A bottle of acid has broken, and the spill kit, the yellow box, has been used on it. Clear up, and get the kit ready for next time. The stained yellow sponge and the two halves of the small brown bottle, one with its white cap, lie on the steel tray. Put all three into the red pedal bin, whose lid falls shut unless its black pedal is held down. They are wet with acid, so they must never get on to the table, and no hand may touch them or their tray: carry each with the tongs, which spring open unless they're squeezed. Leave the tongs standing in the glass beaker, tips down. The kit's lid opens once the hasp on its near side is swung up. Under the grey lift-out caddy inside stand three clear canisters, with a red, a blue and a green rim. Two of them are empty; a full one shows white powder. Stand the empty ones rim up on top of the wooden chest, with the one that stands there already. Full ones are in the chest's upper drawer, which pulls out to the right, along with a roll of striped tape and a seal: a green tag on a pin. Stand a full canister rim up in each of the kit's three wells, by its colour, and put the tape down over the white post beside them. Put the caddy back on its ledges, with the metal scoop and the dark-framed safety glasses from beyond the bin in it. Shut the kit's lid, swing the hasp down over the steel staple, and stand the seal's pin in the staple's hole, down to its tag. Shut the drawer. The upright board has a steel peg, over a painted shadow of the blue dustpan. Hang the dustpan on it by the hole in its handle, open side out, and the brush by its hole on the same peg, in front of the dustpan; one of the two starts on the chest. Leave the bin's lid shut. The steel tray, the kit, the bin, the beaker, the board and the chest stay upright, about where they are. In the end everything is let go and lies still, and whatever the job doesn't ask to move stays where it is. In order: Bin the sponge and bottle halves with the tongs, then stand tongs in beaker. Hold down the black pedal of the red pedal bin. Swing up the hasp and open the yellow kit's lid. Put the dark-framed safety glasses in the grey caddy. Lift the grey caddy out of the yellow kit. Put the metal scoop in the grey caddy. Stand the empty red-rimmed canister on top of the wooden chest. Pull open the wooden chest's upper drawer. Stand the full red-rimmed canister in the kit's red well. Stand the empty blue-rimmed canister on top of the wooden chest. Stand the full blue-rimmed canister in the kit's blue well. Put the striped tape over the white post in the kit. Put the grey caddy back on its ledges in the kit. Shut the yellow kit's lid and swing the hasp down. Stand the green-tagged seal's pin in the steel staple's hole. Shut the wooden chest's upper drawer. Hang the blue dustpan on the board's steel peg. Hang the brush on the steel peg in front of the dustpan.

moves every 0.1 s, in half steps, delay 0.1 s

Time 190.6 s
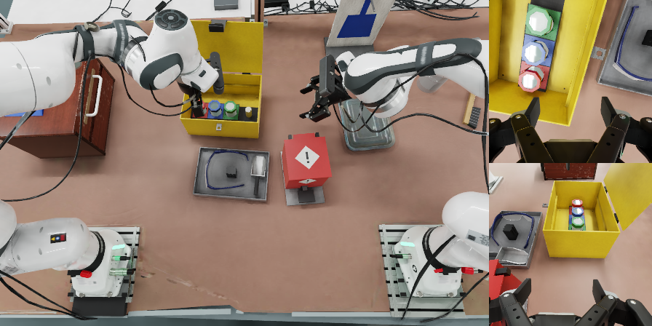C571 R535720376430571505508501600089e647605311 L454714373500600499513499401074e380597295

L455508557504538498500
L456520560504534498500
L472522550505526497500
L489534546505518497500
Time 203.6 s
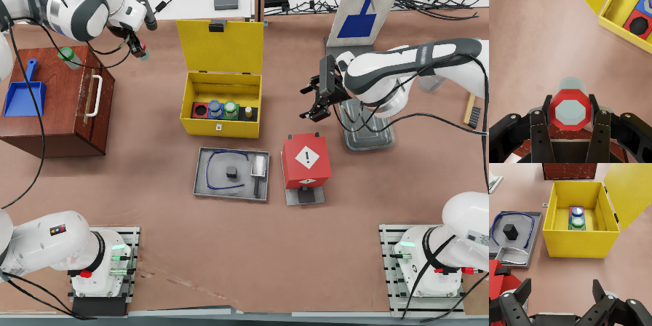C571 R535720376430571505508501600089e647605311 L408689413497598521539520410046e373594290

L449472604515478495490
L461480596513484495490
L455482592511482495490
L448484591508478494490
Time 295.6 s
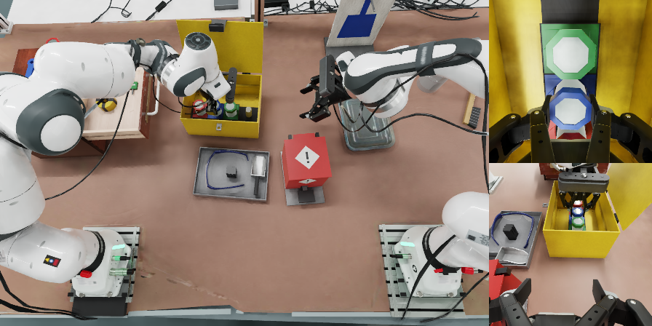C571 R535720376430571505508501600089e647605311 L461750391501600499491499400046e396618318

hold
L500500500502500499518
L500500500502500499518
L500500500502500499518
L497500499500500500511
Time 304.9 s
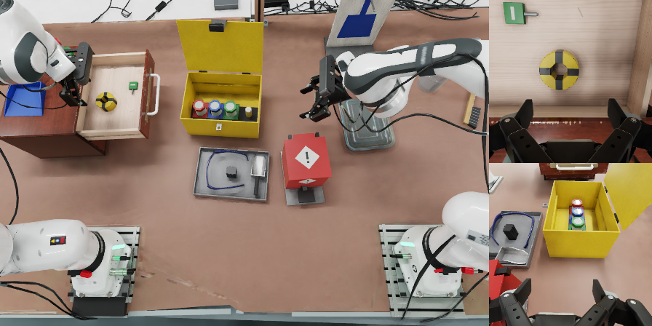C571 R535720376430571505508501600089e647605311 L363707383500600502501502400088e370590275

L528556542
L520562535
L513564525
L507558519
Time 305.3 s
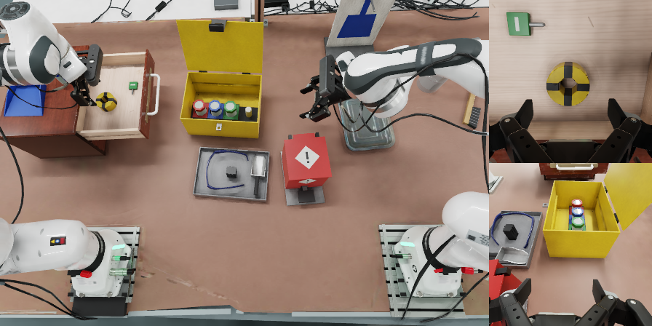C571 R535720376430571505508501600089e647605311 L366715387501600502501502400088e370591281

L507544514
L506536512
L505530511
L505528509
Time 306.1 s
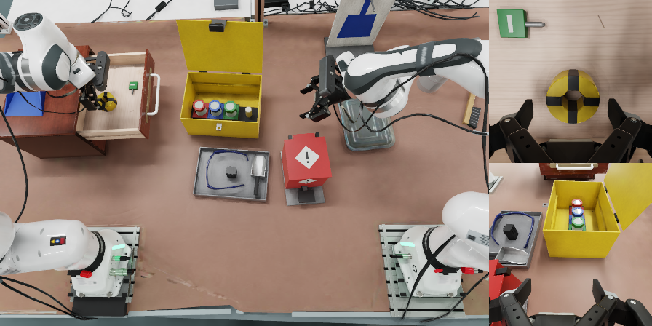C571 R535720376430571505508501600089e647605311 L367724388502600501501501400088e369593287

L505524497
L504520498
L504516498
L504512500
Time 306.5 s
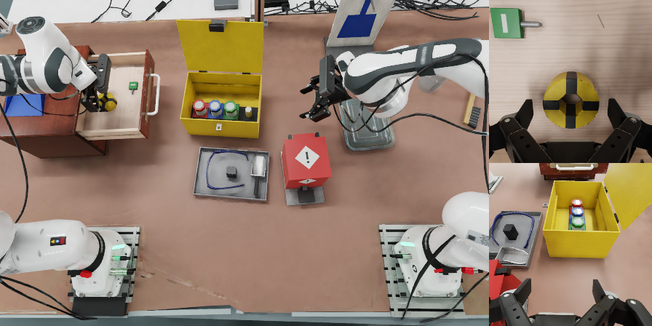C571 R535720376430571505508501600089e647605311 L367726387502600501501501400088e369593288

L503510501
L503508501
L503508501
L503508501
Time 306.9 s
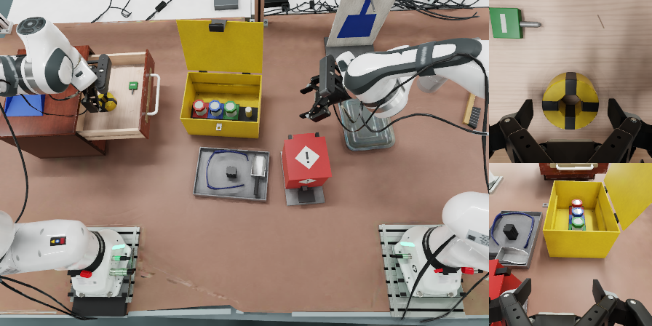C571 R535720376430571505508501600089e647605311 L367726387502600501502501400088e369593288

L501508502
L499504503499500503460
L498502501498500501460
L496498502498500501460
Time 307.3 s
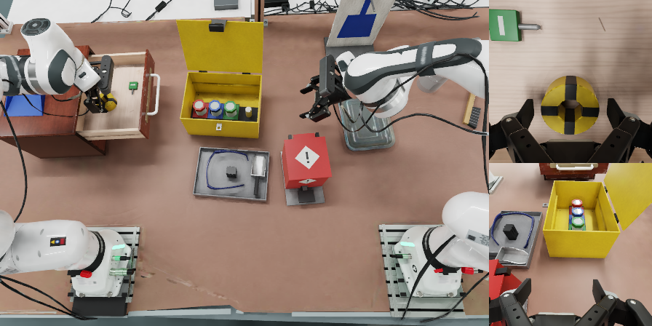C571 R535720376430571505508501600089e647605311 L368727387501600501502501400077e370593289

L497496504500500500460
L497496504500500500460
L497496504500500500460
L497496504500500500460
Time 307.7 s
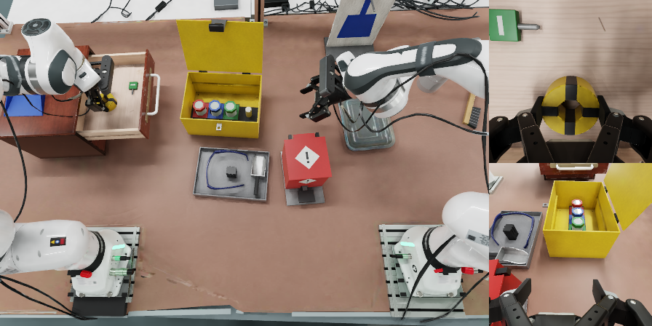C571 R535720376430571505508501600089e647605311 L368727387501600501502500400065e370594289

L497496504
L496498502
L498498501
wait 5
L500472500
L500444500
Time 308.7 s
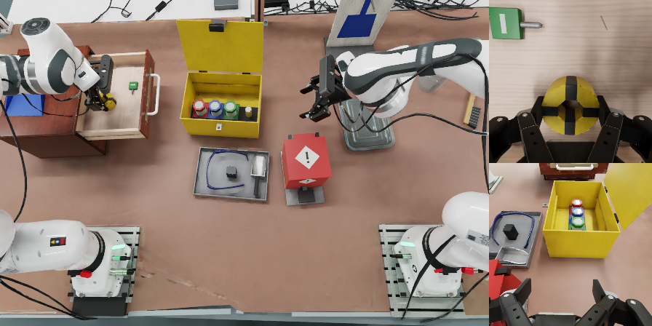C571 R535720376430571505508501600089e647605311 L367727388501600501503501400065e370593289

L501400497
L502362495
L505338488
L510330484
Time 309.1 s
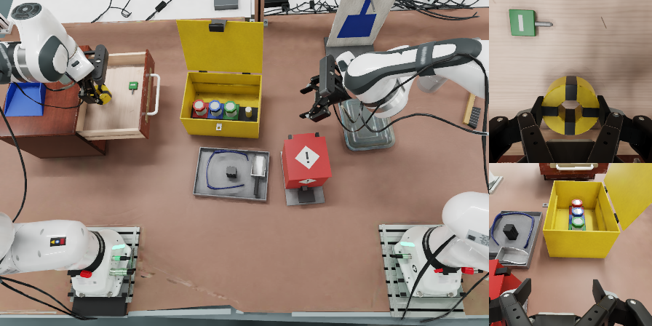C571 R535720376430571505508501600089e647605311 L366716390500600499503499400065e370592285

L537358481
L565390483
L595438483500506496490
L612470486499504494490
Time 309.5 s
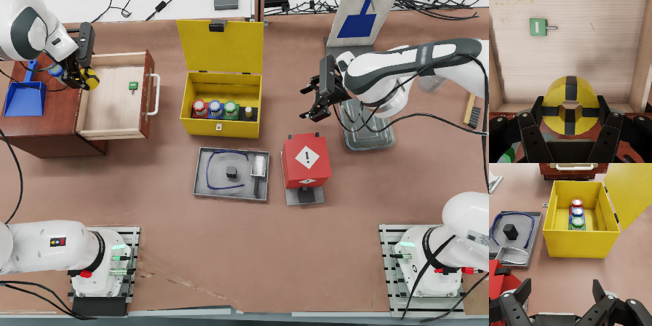C571 R535720376430571505508501600089e647605311 L371693389498600501501501400065e372590275

L617490488499504494490
L589496491499500494490
L588496492499500494490
L590496492498500492490
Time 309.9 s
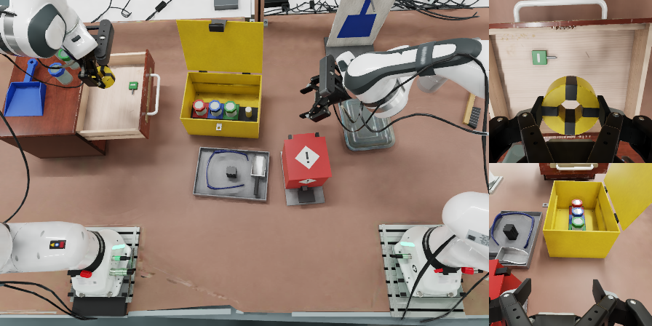C571 R535720376430571505508501600089e647605311 L385693388497600501499501400065e374589274

L602496493498500492490
L589496495496500493490
L593498498497500495490
L596500499496500493490
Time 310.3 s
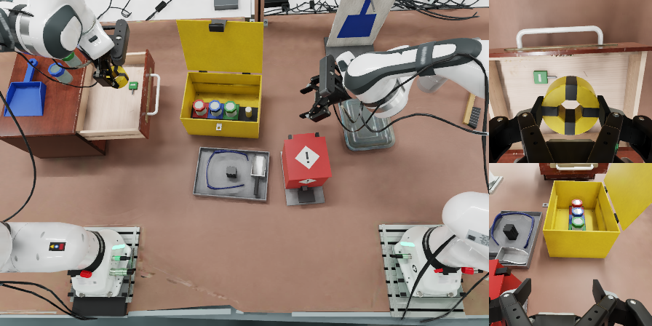C571 R535720376430571505508501600089e647605311 L395692387498600501498501400065e375590274

L606502500496502493490
L589504500496502493490
L593502498497502495490
L596502499497500495490
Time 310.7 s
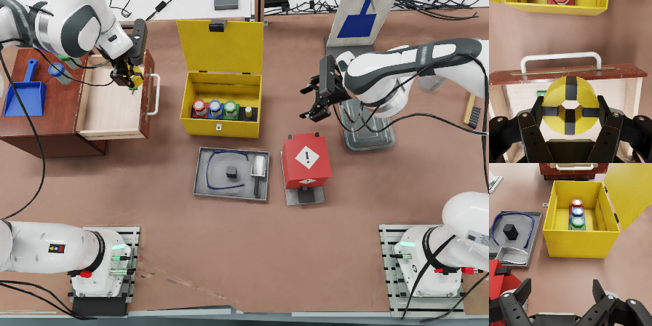C571 R535720376430571505508501600089e647605311 L408692387498600502496502400065e377590276

L605500499497500495490
L587500499496500496490
L589502498
L589502500496502497490
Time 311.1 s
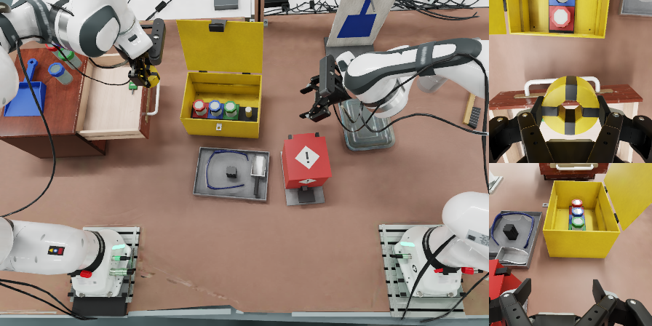C571 R535720376430571505508501600089e647605311 L420692387499600502495502400065e379591279

L599504501
L583504501
L584506502497502499490
L587510503
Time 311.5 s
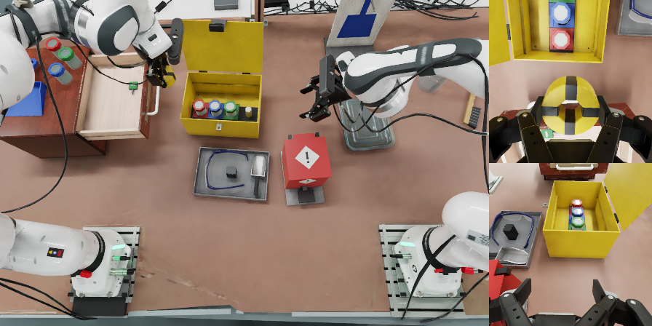C571 R535720376430571505508501600089e647605311 L432692387500600501494501400065e381592283

L596512503497502499490
L580510502
L584516502
L585520504498502501490
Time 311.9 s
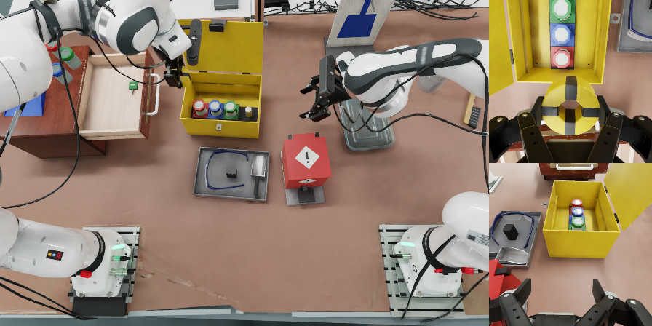C571 R535720376430571505508501600089e647605311 L444694387501600501493501400065e384594288

L595522501
L581518501
L583524501
L584528502
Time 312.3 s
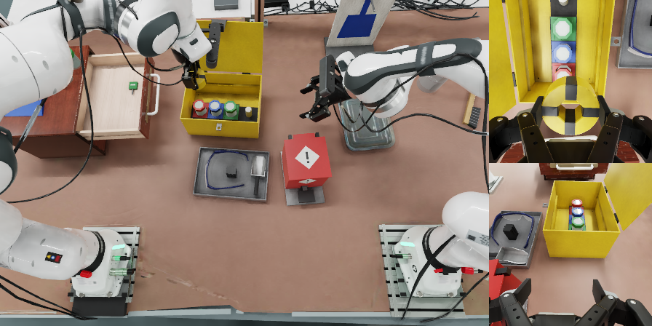C571 R535720376430571505508501600089e647605311 L456697387500600501492501400065e387597293

L593532502
L580526502
L583528501497502499490
L586530501
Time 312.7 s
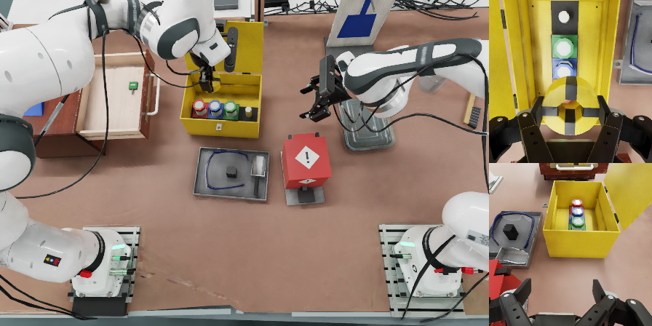C571 R535720376430571505508501600089e647605311 L468702387500600501492501400065e392602300

L593532502
L579526501
L580536502
L578542503
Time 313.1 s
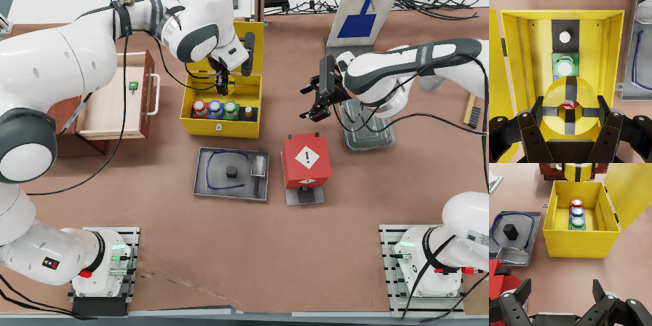C571 R535720376430571505508501600089e647605311 L479707387500600501491501400065e398607305

L574544505
L570558505
L564570506
L547556508
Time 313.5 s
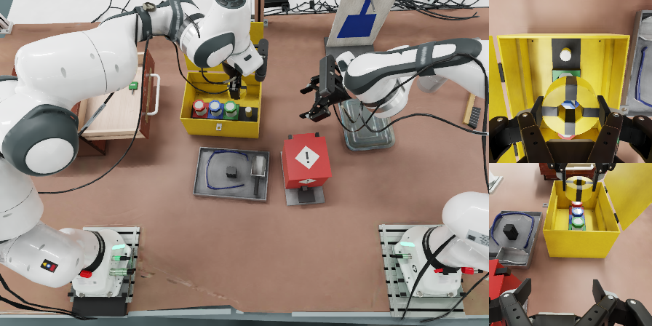C571 R535720376430571505508501600089e647605311 L487715386499600500491500400065e403614310

L538564512
L533570517
L528554515
L527558513e524530512
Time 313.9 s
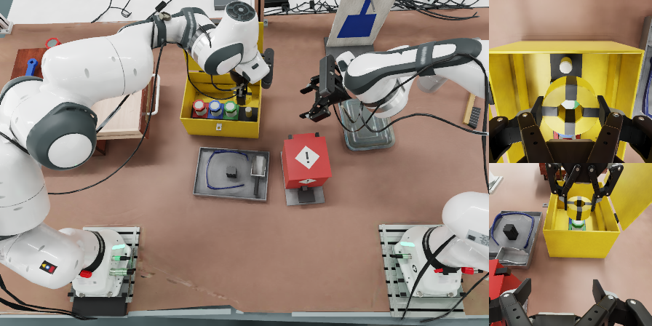C571 R535720376430571505508501600089e647605311 L490726387498600499491499400065e406619313

L526558512e523530511
L525544510502500495490
L527542504502500495490
L525538505501500493490
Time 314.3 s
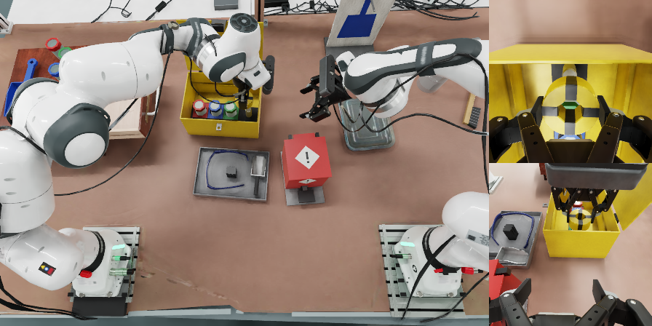C571 R535720376430571505508501600089e647605311 L491734389498600499491499400065e409623315

L522528504502500495490
L521526505
L519522506
L519520506
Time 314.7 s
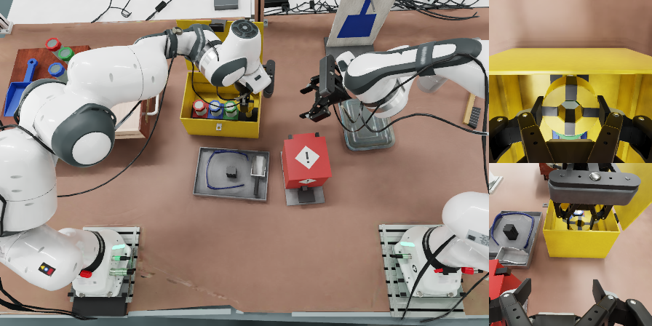C571 R535720376430571505508501600089e647605311 L491739389498600499491499400065e410626317

L518520504
L518520504
L518516504
L518514504
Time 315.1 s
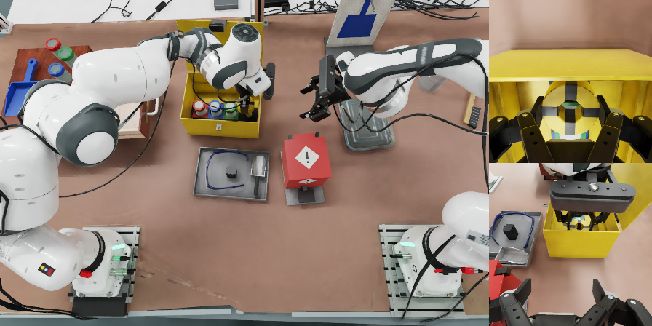C571 R535720376430571505508501600089e647605311 L491742389498600499491499400065e411627317

L516514505
L516510505
L516506505
L518502504
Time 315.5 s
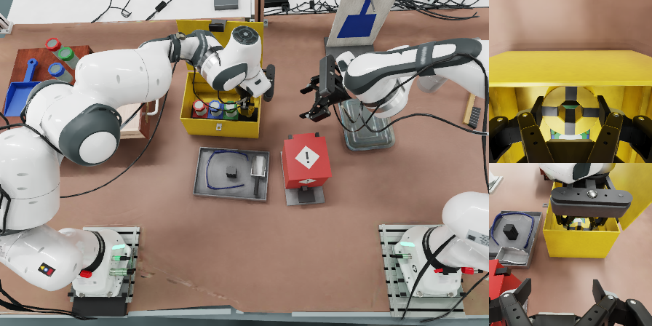C571 R535720376430571505508501600089e647605311 L491744389498600499490499400065e411628318

L518498504
L515498504
L510500502
hold
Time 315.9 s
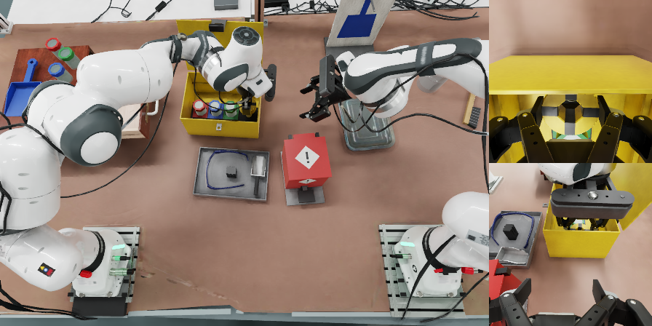C571 R535720376430571505508501600089e647605311 L494744389500600500491500400065e411629318

hold
hold
hold
hold
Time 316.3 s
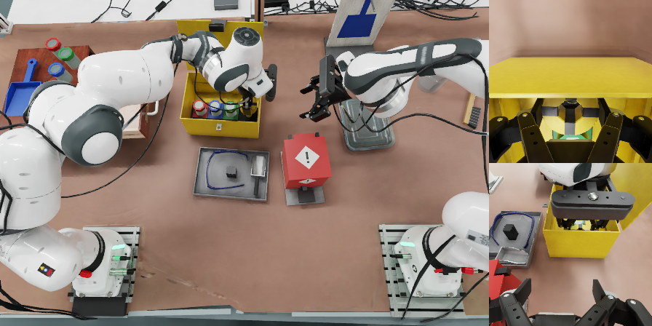C571 R535720376430571505508501600089e647605311 L494744389500600500491500400065e412629318

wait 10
L499504498
L499508498
L499512498
L499516498
L499518498
L498520501
L498518501
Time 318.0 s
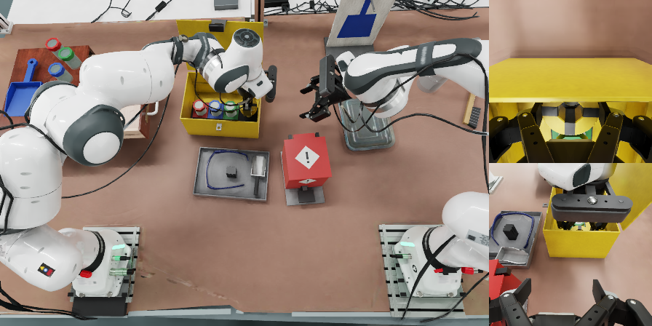C571 R535720376430571505508501600089e647605311 L494746389500600500491500400065e412630318

L498518501
L498518501
L498518501
L498518501
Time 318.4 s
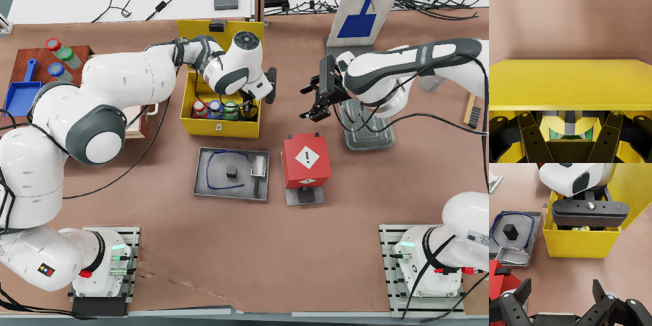C571 R535720376430571505508501600089e647605311 L494749389500600499491500400065e412631319

L499518503
L497518504
L497518504
L499518503
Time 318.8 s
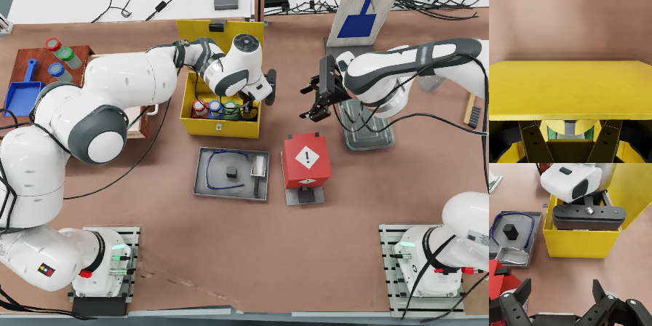C571 R535720376430571505508501600089e647605311 L494751389501600499491499400065e412632319

L499518503
L499518503
L499518503
L499518503
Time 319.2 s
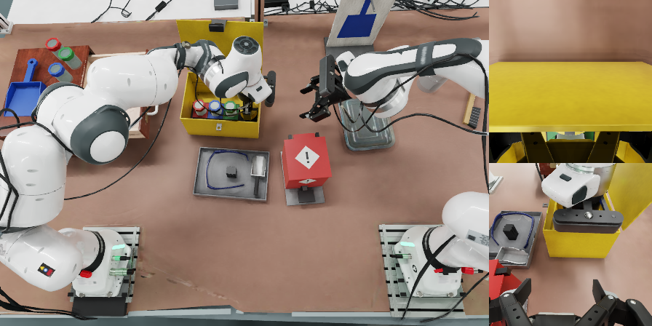C571 R535720376430571505508501600089e647605311 L494754389501600499491499400065e413633320

L499518503
L500516504
L500516504
L500512504
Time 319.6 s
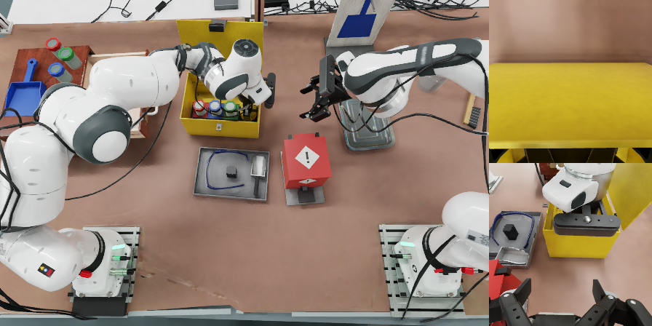C571 R535720376430571505508501600089e647605311 L493756388501600499491499400065e413634320

L500508504
L502504504
L502502504
L500502504
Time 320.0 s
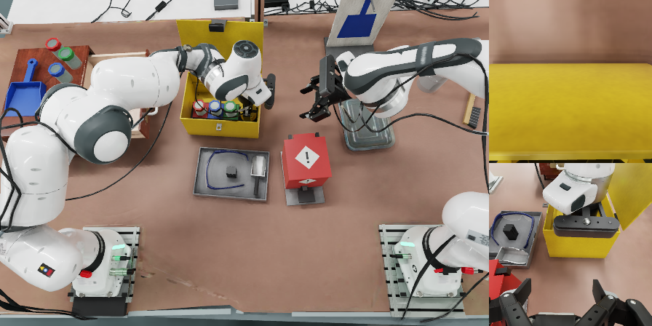C571 R535720376430571505508501600089e647605311 L494756388501600499491499400065e413634320

L500502504
L500502504
hold
hold
hold
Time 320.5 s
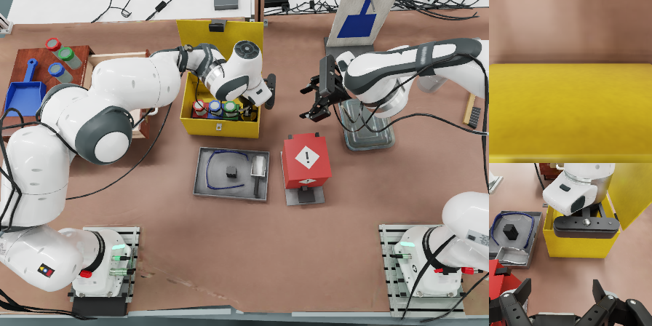C571 R535720376430571505508501600089e647605311 L494757389500600500491500400065e413635320

hold
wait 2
L500500500499500498516
L500500500499500498516
L500500500499500498516
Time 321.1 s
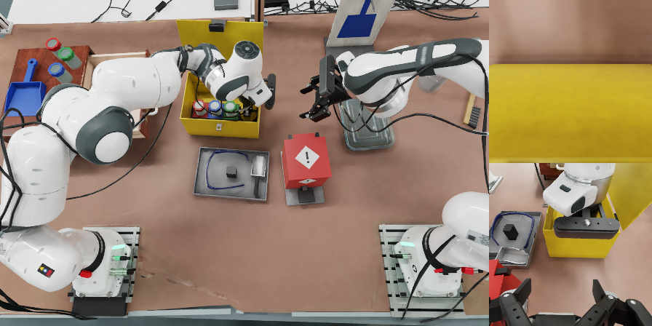C571 R535720376430571505508501600089e647605311 L494757389500600500491500400070e414635320

L500500500500500500510
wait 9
L495472498
L493444499
L485400496
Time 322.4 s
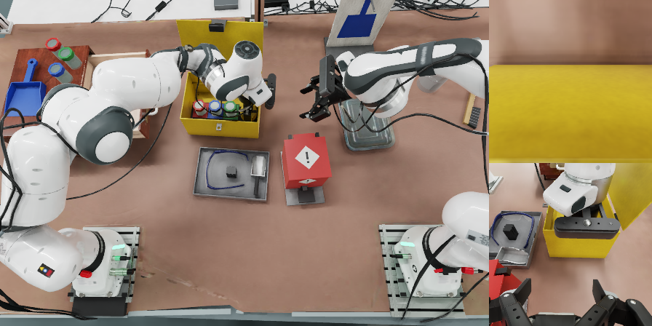C571 R535720376430571505508501600089e647605311 L494756390501600501491501400080e413633320

L477360489
L471332479
L468322467
L464336455495498498500
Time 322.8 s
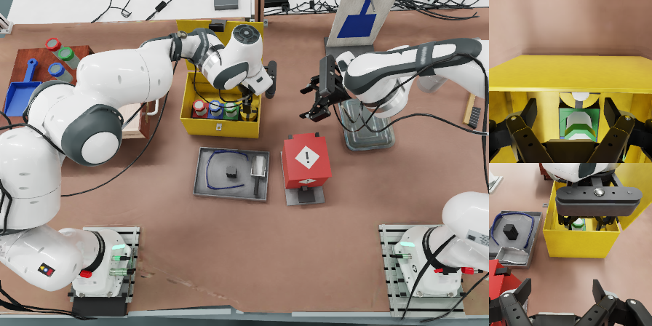C571 R535720376430571505508501600089e647605311 L493736392500600503492503400080e410626316

L461356446495498498500
L459390438494490496482
L460418430496482496482
L461450423498468492483
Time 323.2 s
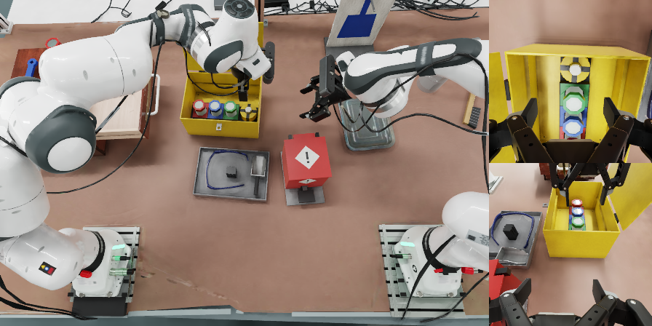C571 R535720376430571505508501600089e647605311 L491717389501600504497504400063e405615310

L460472417500458491500
L464484415503452487500
L461488414504448487500
L458488416507446487500
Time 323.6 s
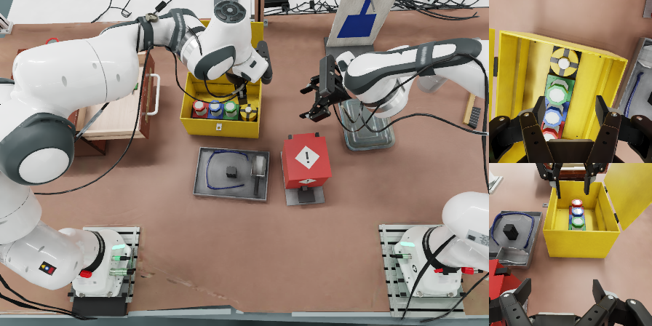C571 R535720376430571505508501600089e647605311 L489714382504600506516505401062e402608303

L456486417507446487500
L456484417507446487500
L458482416507446487500
L459482418507446487500
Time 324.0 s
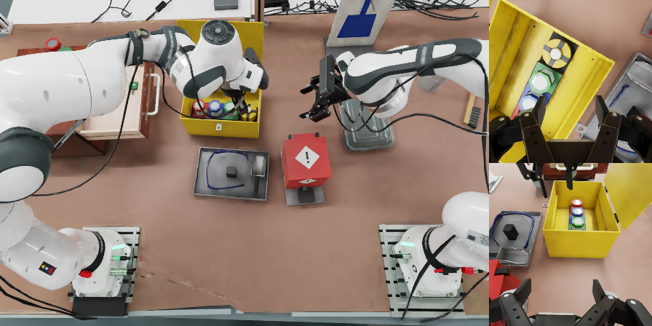C571 R535720376430571505508501600089e647605311 L486714373507599511543507410062e398601295

L459484420509446487500
L458486421509446487500
L458488421510446488500
L457498419510446488500
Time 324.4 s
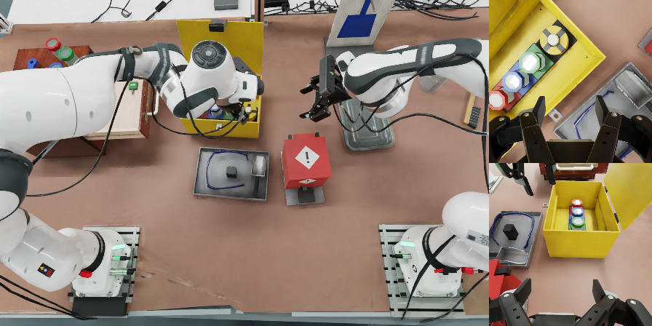C571 R535720376430571505508501600089e647605311 L483713362509598518569507428062e394596286

L459506418511446490500
L461522414512446489500
L465534412512448489500
L468526433510464493500
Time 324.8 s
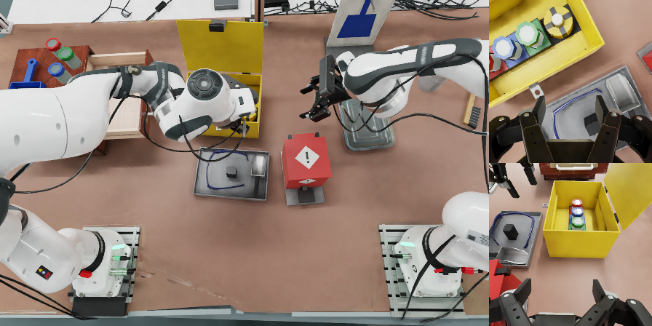C571 R535720376430571505508501600089e647605311 L481717352507597525587506451062e392594280

L471532434508468494500
L475536437507466492500
L478532444507470492500
L480536438507472492500
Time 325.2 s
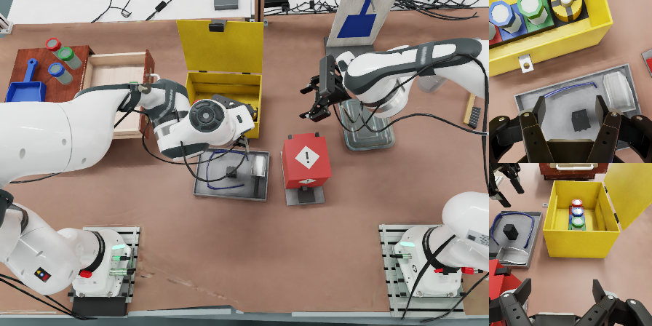C571 R535720376430571505508501600089e647605311 L480723343505596529594504468062e392593278

L482536442506476495500
L485530454504482496500
L489528456504484496500
L490528462502484495500
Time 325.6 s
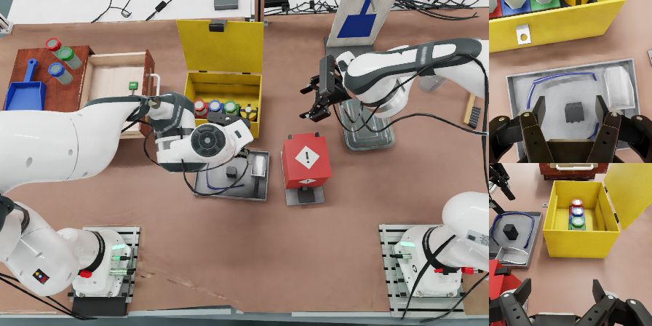C571 R535720376430571505508501600089e647605311 L479728337504595532598504479062e393593277

L491526469502488495500
L492526471500490496500
L493524472501492497500
L492522475501492497500
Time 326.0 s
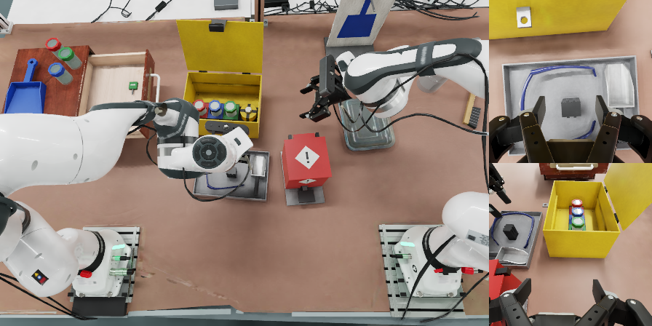C571 R535720376430571505508501600089e647605311 L479731334503594534599502485062e394594277

L492522475501492497500
L492520475501492497500
L492518479
L490516480
